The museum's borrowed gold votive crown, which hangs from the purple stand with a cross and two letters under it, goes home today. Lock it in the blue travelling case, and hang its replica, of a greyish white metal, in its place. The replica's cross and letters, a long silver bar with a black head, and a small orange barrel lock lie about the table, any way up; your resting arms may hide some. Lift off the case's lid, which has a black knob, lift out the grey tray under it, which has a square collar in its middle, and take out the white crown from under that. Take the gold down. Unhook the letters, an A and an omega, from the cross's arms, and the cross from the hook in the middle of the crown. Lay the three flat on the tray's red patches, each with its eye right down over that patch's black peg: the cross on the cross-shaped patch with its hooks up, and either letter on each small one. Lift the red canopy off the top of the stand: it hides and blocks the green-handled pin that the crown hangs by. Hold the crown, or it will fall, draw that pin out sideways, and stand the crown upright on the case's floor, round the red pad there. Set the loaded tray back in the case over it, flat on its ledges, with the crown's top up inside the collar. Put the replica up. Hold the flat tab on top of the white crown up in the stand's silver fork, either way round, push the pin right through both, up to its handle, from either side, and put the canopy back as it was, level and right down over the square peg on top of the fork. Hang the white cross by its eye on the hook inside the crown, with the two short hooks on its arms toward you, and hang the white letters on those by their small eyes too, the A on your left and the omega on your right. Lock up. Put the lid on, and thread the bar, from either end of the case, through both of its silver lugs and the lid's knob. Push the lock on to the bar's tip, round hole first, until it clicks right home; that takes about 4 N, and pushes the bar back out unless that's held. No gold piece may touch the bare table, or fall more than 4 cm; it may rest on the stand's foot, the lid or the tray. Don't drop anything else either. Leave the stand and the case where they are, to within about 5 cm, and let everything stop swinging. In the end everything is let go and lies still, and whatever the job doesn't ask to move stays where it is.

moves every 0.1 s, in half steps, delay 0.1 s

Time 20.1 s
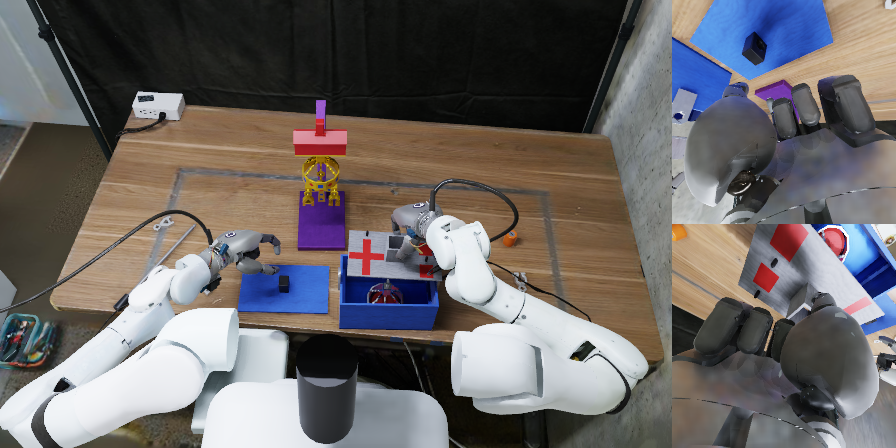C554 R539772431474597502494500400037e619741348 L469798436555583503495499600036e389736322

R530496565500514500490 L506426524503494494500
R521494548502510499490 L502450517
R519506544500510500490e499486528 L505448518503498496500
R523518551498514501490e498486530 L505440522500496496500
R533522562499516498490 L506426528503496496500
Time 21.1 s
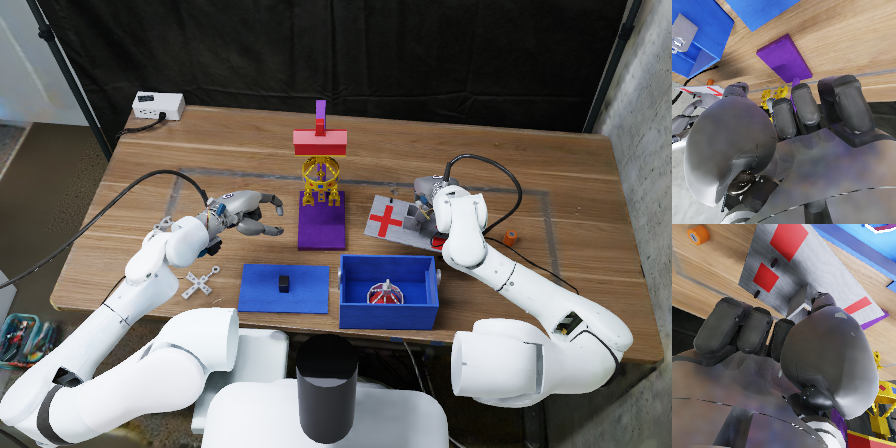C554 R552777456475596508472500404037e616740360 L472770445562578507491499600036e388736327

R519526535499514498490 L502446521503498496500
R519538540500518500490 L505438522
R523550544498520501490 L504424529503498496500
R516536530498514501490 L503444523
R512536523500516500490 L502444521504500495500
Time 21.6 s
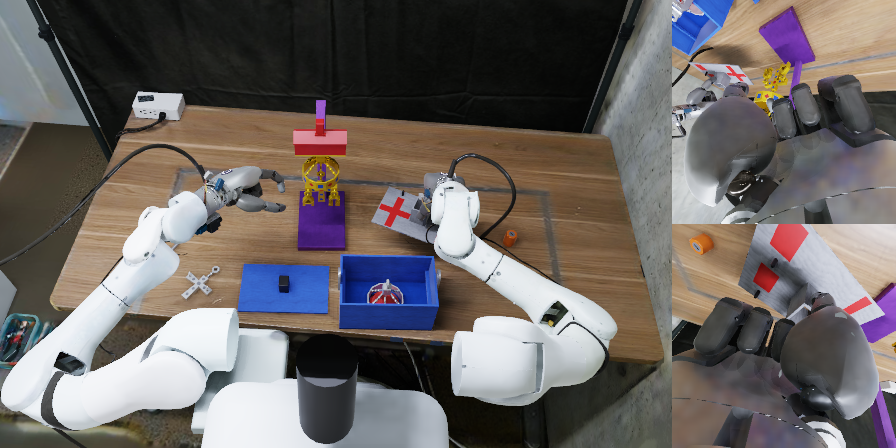C554 R557785465476596511458500409037e611742365 L474755450564576508490499599036e388736334

R510542527500520500490 L505438522501500493500
R509556525497522499490 L503426530502498495500
R507538517499516498490 L500446525
R507532517500516500490 L505448527503500496500
R508534523500520500490 L514444531501502493500
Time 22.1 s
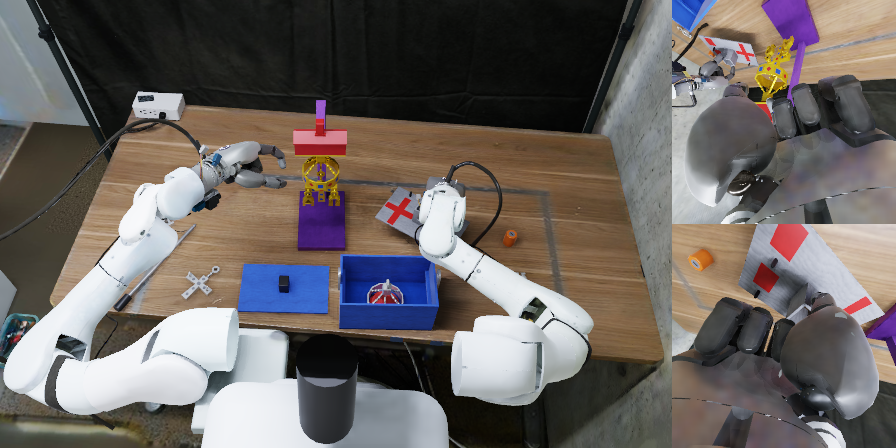C554 R560794471478596515444500417037e603747369 L475742455568573508490499599036e387734342

R510542524497524499490 L513434541502502495500
R506530515497516499490e455526506 L507454530
R505526513500514500490e453530500 L513460538503502496500
R507532514500520500490 L524464546498504492500
R507538514500524500490 L526456558501504493500
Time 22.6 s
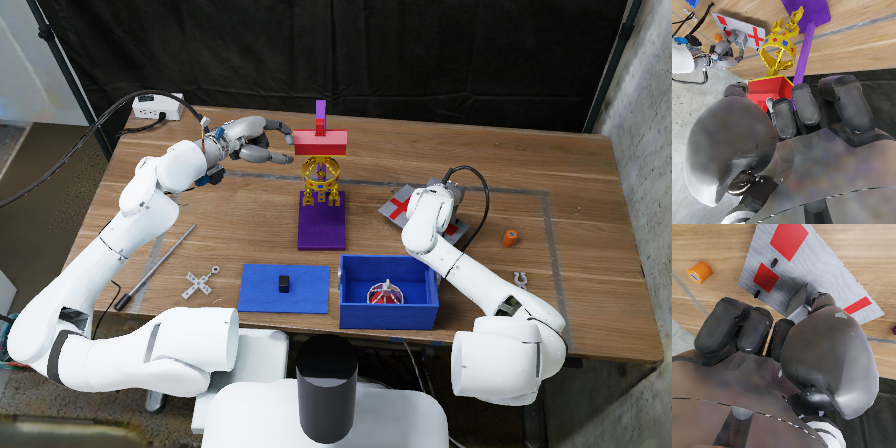C554 R562801476481596519431501428037e593752372 L480730462572570506493499600036e387730354

R501524511500516500490e450522504 L518468543
R500522504499512498490e452526494 L522476542500504496500
R502528499498512501490 L526482545497506495500
R501532497498510501490 L527482547499506494500
R502522499500508500490 L523484540500504496500
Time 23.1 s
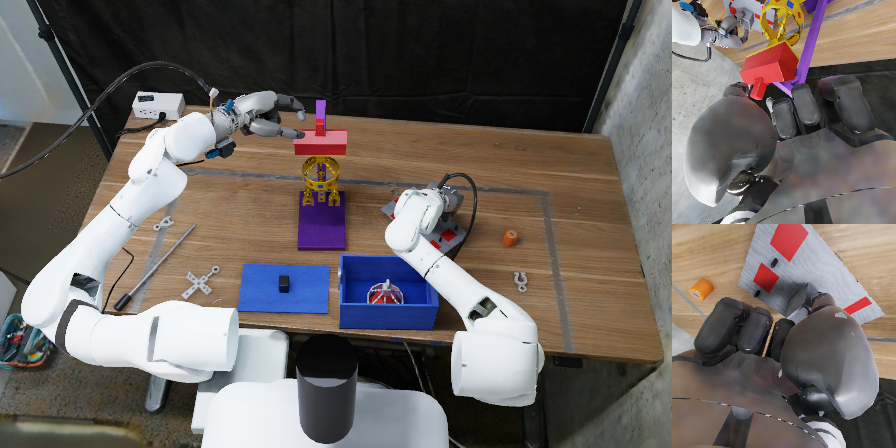C554 R563807478484596522422501437037e582757372 L485723473575566502497500600036e389727367

R500516500499506498490e460520485 L520490533500504496500
R497512499e458522481 L511494521
R499522494 L503498510
R503524494
R499520498
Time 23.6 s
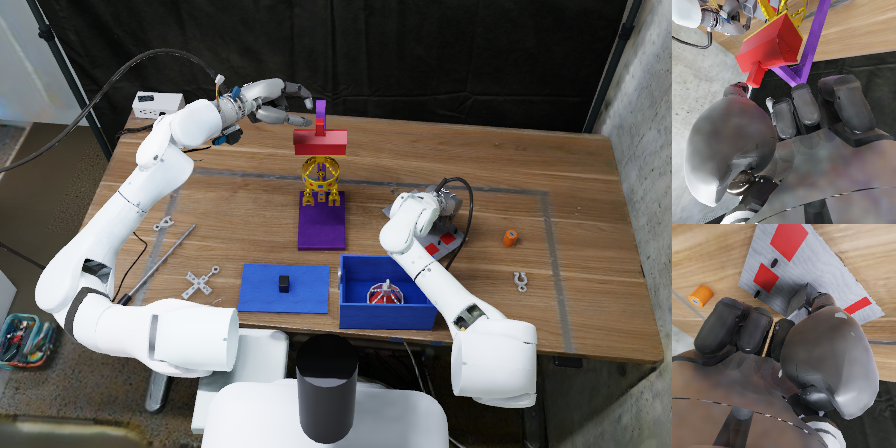C554 R563811478486596522420502440037e575760370 L489721478576565501499500600036e392727374

R497518499e470516482 L499504503
R497516499e466518479 L499504503
R499520494
R502520495
R499512498
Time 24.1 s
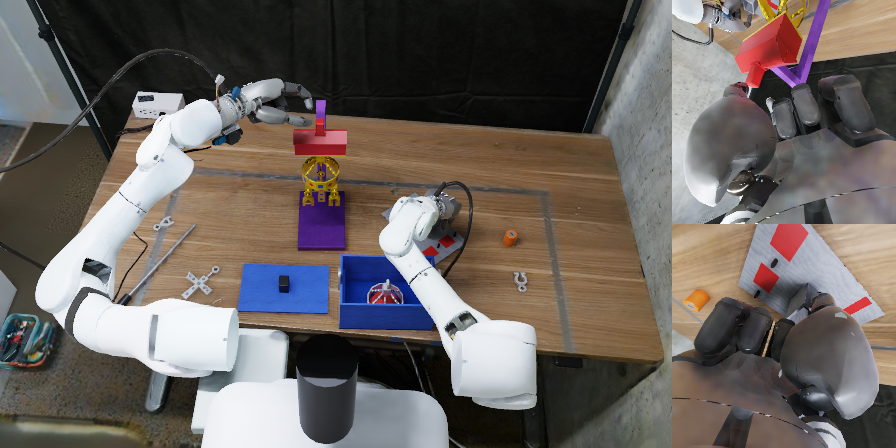C554 R563814478486596522420502440037e570763367 L489721478576565501499500600036e392727374

R497508499
R497504499e487506493
R497502499e487506493
R498506496
R499504498
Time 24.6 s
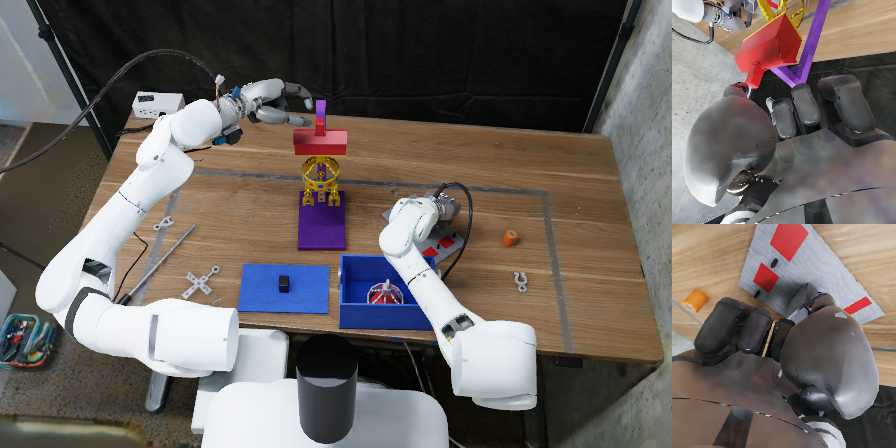C554 R563815478486596522420502440037e569763366 L489722478576565501499500600036e392727374

hold
hold
hold
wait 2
R499502498499500503522 L510510497
R499502498499500503522 L518520495
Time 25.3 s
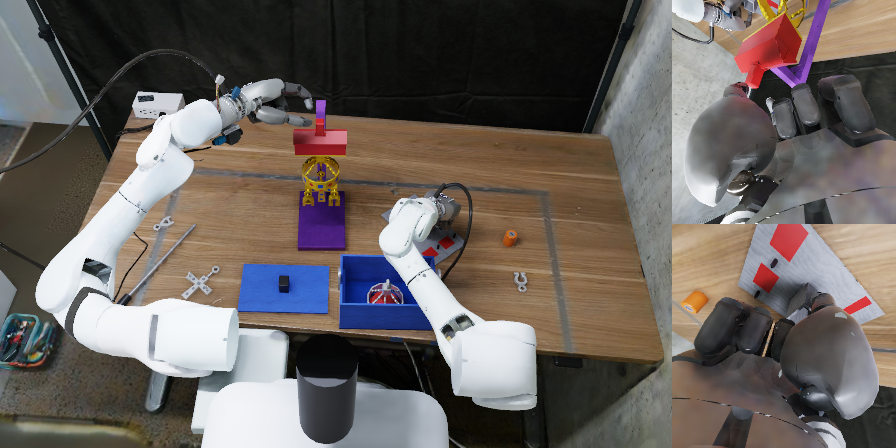C554 R563815478486597522420502440037e569763366 L489722478576565501499500600036e393728374

R499500498500500500518 L528528492
L530530493
R503478496e494504492 L527524495
R505460493e500504491 L520518496
R507450492 L512508498498498501465
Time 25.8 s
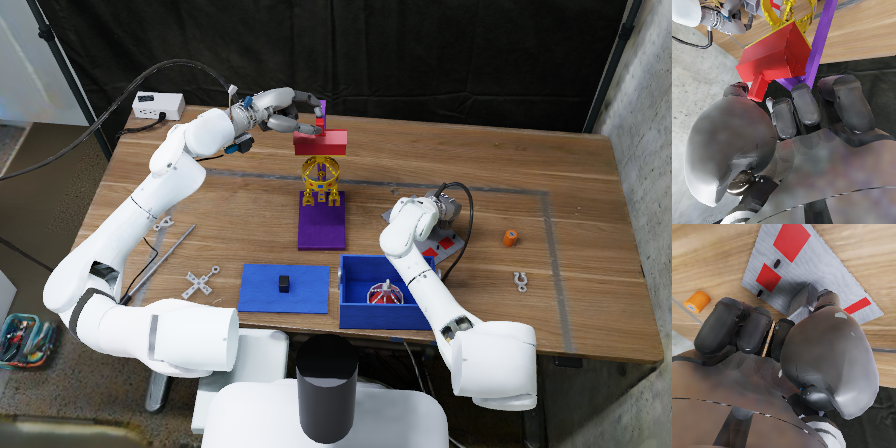C554 R563813477486597521420502440054e568764365 L494727478576565501499500600036e394730375

R509450491 L505504497498498501465
R507468496 L502498499500500500486
R504486503 L502500499500500500486
R501498502 L502500499500500500486
hold
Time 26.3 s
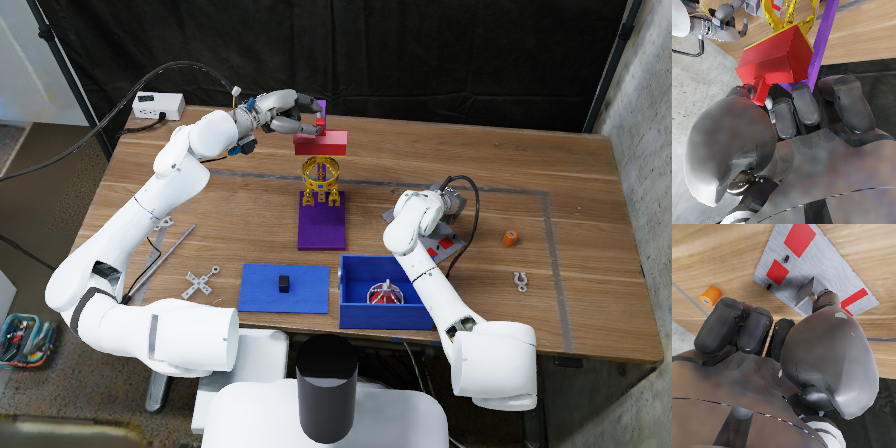C554 R564806476485597522420501440054e570764364 L495728478576565501498501600017e395730375

L501478497
L502458499
Re483506493 L502444499
Re479506491 L502446499
R500502496 L499456503
L500472500
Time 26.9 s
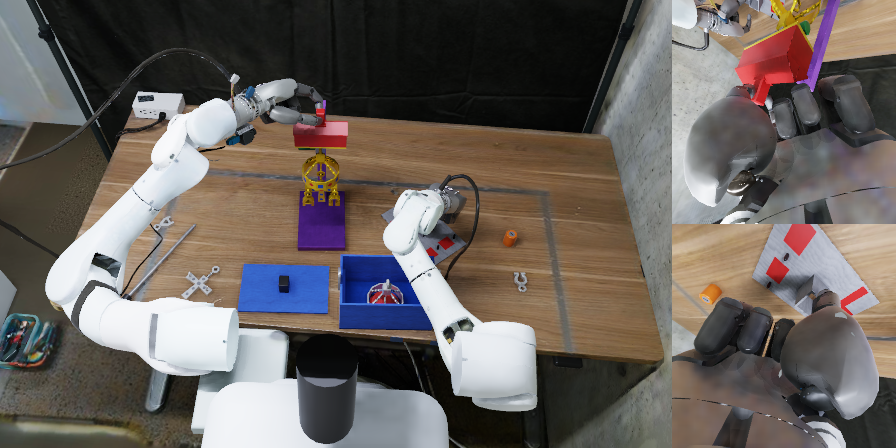C554 R564806476485596522420502440054e569764364 L495720477576565501498501600017e395728378

L500478500
L500480500
L498478501
L500480500
Re484504495 L500480500
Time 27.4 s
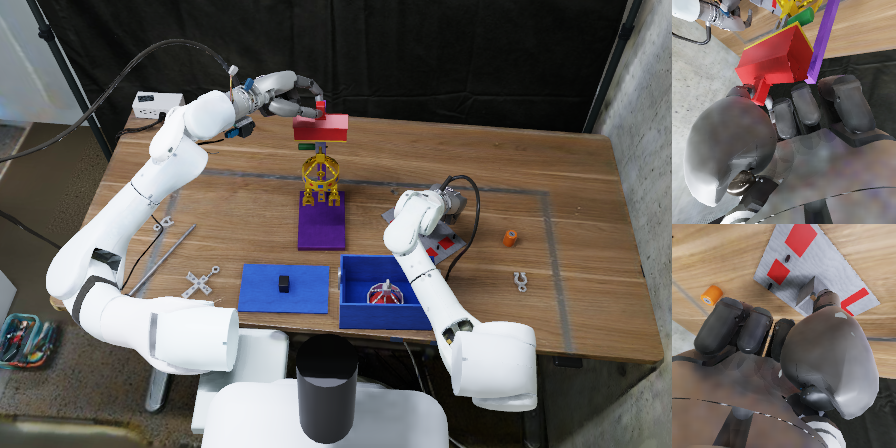C554 R565806476486597522420501440054e568765363 L495716477576565501498501600017e395726380

Re483504493 L500478500
L500484500
L500490500
L500496500
hold
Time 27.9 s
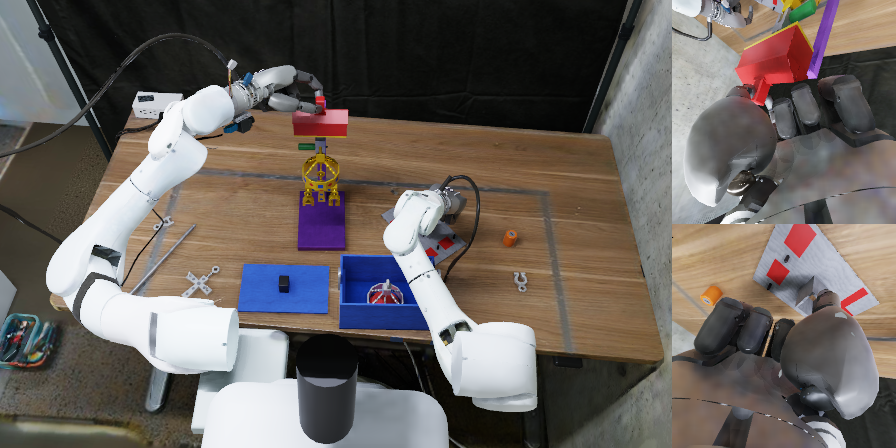C554 R564806476485596522420501440054e566765363 L495713478576565501498501600017e395725381

hold
hold
hold
hold
hold
R494494492509496500481 L490514476502498499490
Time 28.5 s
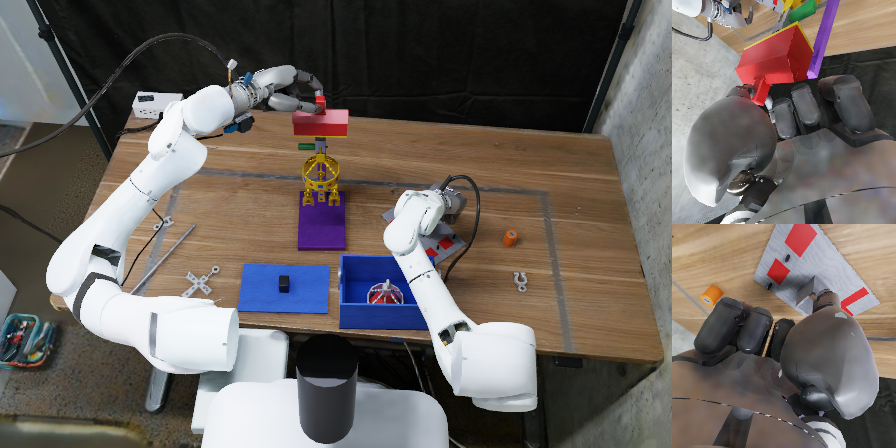C554 R565806476485597522420502440054e567766361 L495713477576565501498501600017e395725380

R489488483516490501481 L481528451502496499490
R488488473519488501492 L473544437500494500490
R491494480512492501500 L481532460
R488490473508488498500 L472538469498496501490
R482478466512482496500 L461544469501494502490
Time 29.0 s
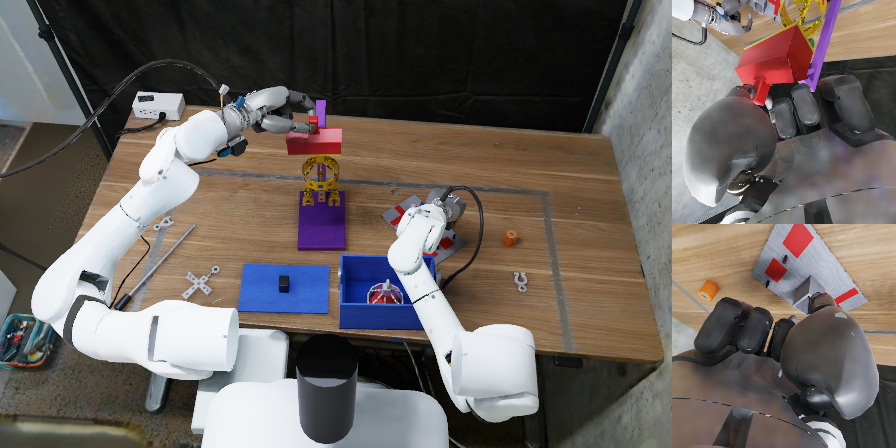C554 R562803472483593532425509435035e570769352 L491718468577564504495500600017e391729369

R480474458514480497500 L454554461501494502490
R485488472507488501500 L471538475
R486486469504486500500 L466538487498496501490
R483476464504480498500 L453542493500494500490
R482470457505476497500 L440554493499494498490
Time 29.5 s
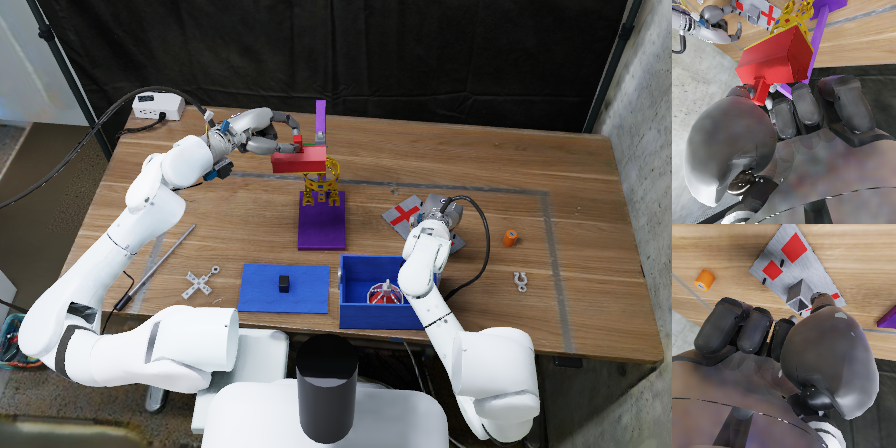C554 R558797465480591536435515426035e577771341 L482726462576565508491498600017e388733355

R489480472504486498500 L459540495
R491480471501486497500 L460544501497496499490
R483474464498480496500 L457550505501496502490
R481466456498476496500 L445564507498494501490
R489478472499486498500 L465542503
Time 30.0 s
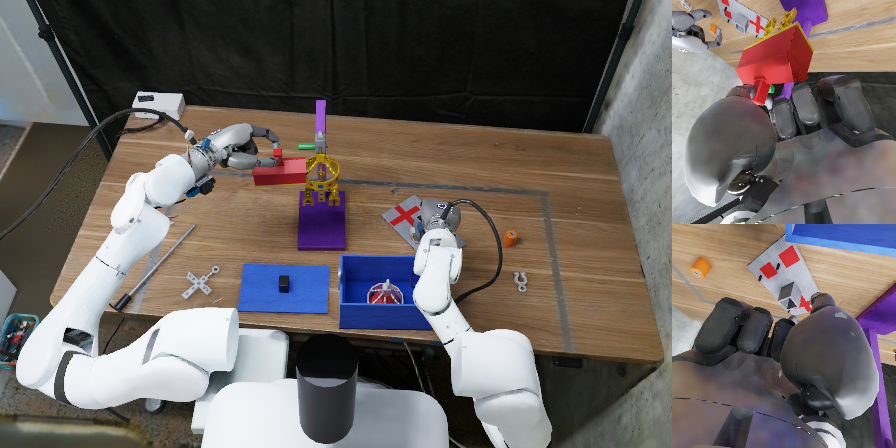C554 R554791456476591533449517416035e586769332 L472737462576565510488498599017e389738345

R490484469497486499500 L470546507
R482488457495480498500 L472556511500496500490
R481482451495478498500 L462574513498494501490
R489488470496486500500 L480550504
R489494467495486498500 L483550507499498498490
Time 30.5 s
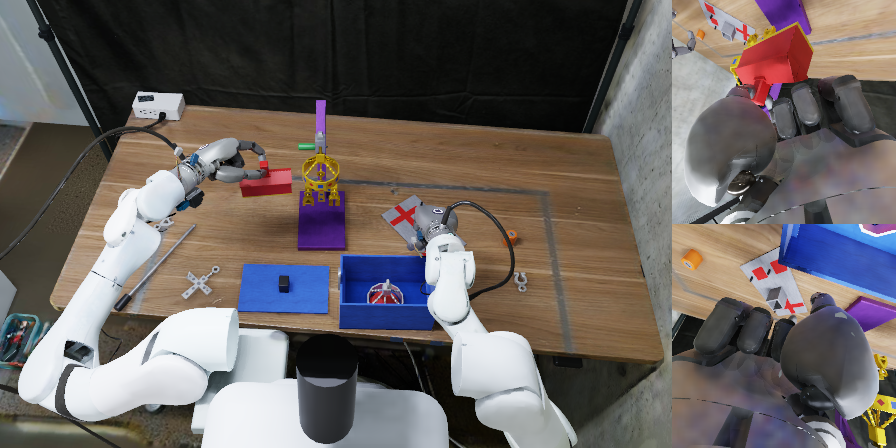C554 R550787447471592526463514408035e594766327 L464749465575565513485498599017e391741339

R485498454493482499500 L484560513502498499490
R480498445493478499500 L476582515497496499490
R491498466495486498500 L486554507
R491500466495486498500 L488552511
R484504457493482499500 L488558515500498500490
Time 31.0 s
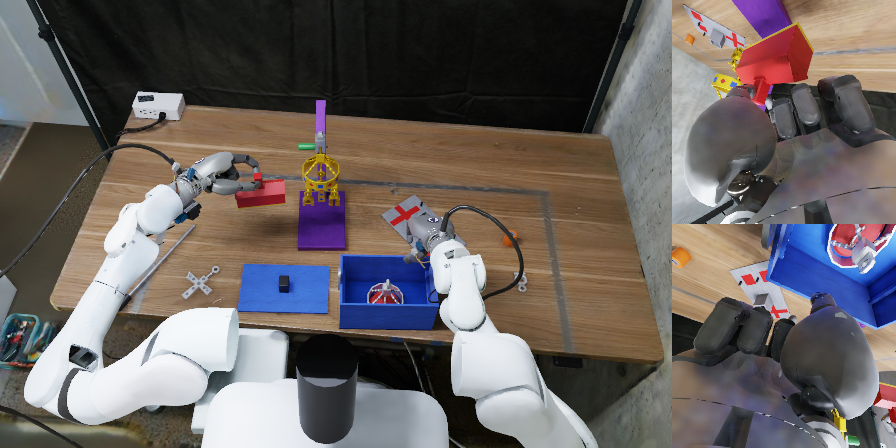C554 R546787437469593517476509403035e601762322 L459762468575564514483498599017e392743338

R481506447491478500500 L481576519500496500490
R489504467494486501500 L490548510
R493512474496488500500 L488548511497498499490
R486522469493482499500 L486556516500496500490
R481530460489478501500 L482574521
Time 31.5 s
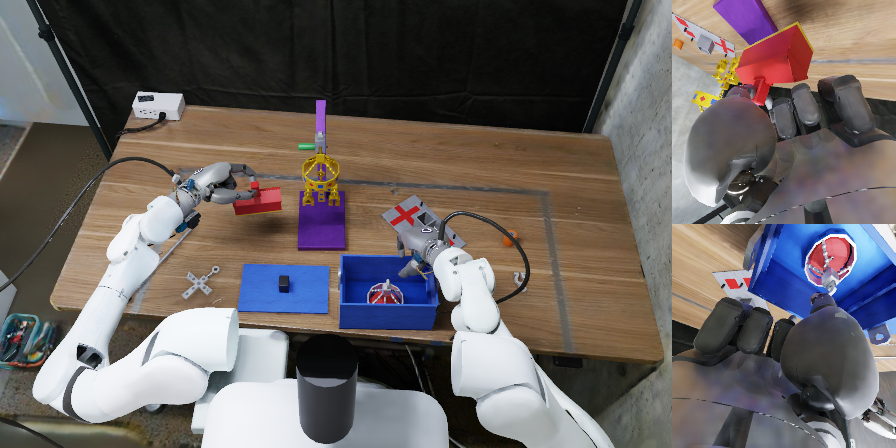C554 R540790427466594504494502400035e606758318 L455776472574565517480497598017e395747340

R492520477493488499500 L490548512
R503510494 L489546513500498500490
R504502500 L487554518
L485576519500496500490
L491548514
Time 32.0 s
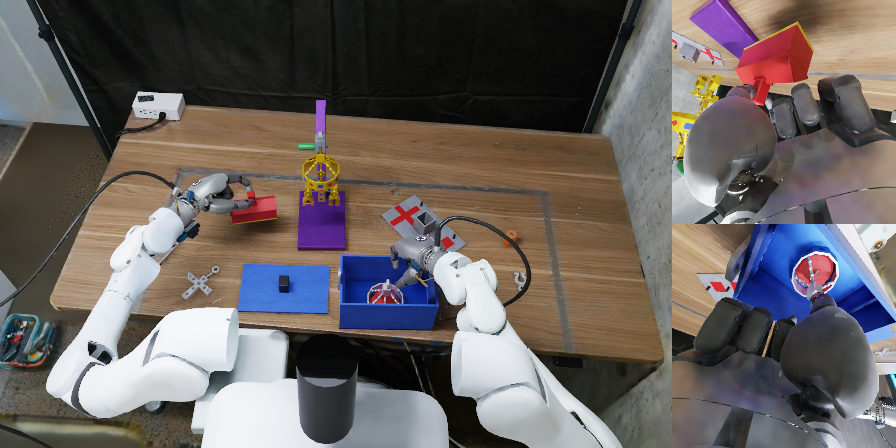C554 R539792424466594500499500400036e608756317 L452789476574565519478497598017e398750343

L496540509
L497540511500498500490
L494546510
L498538505
L498522505
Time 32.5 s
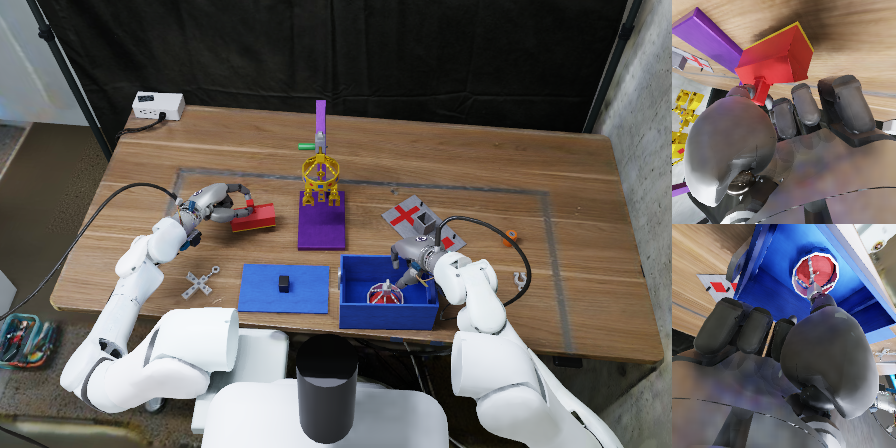C554 R540792424466594500499499400036e608756317 L450800478573565520476497597017e401753347

L501518502
L503516501
L502520499
L502518499
L502514499
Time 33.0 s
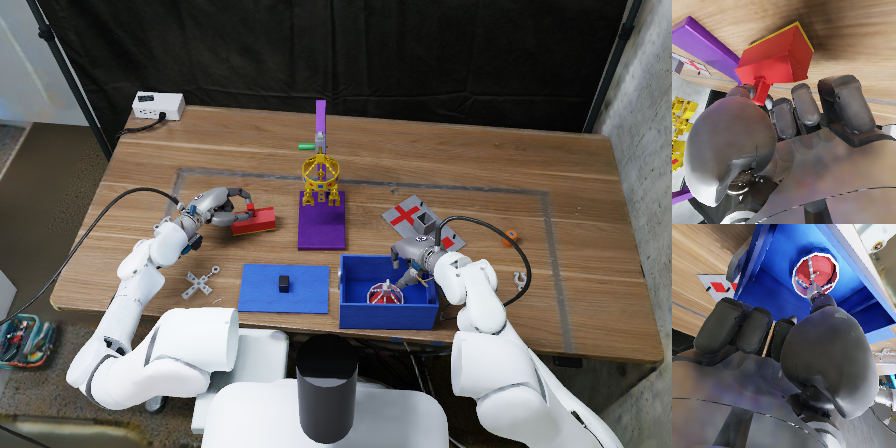C554 R540792424466594500499499400036e608756317 L450805479573565520476497597017e403754349

L502512499
L502514499
L502510499
L502506499
hold
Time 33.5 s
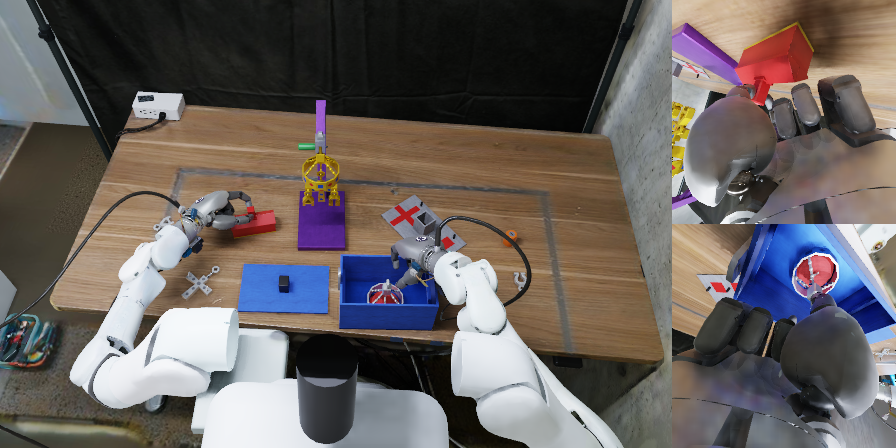C554 R540792424466594500499499400036e608756317 L450807479574565520476497597017e404755350

hold
hold
R495514498 L502500499502500499521
R489528497 L502500499502500499521
R483542493498502501500 L501502497500500500517
R480546492 L499504498
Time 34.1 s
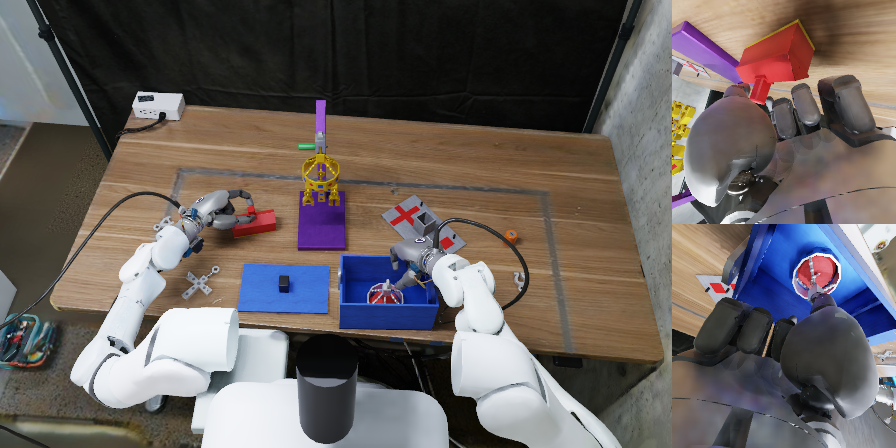C554 R539795424467594501498500400036e607756317 L450807479574564521476496597032e403755350

R478546493 L484490495
R478546493 L470476491
R481538494 L459466490
R484530495 L460464489
R489516497498498501465 L476480493
